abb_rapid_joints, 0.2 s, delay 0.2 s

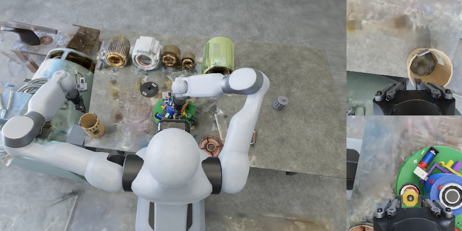R joints 60 78 -106 99 76 -37 -38, 416 -15 159, -2 7 -100, 99 13 -1, 34. L joints -79 -20 129 -83 -22 14 69, 424 530 182, 0 0 -100, -97 -24 0, 16. Camera -170 2 1291, 46 0 -89, 2 -100 1
T_ROB_R: MoveAbsJ [60.2,77.9,-106.1,98.6,76.0,-37.1,-37.7], vmax, fine, tool0;
T_ROB_R: g_MoveTo 34.0;
T_ROB_L: MoveAbsJ [-78.9,-19.7,129.3,-83.4,-22.4,14.0,68.9], vmax, fine, tool0;
T_ROB_L: g_MoveTo 16.1;

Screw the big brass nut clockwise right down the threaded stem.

T_ROB_R: MoveAbsJ [61.2,76.8,-108.5,99.5,77.3,-32.9,-36.8], vmax, fine, tool0;
T_ROB_R: g_MoveTo 0.0;
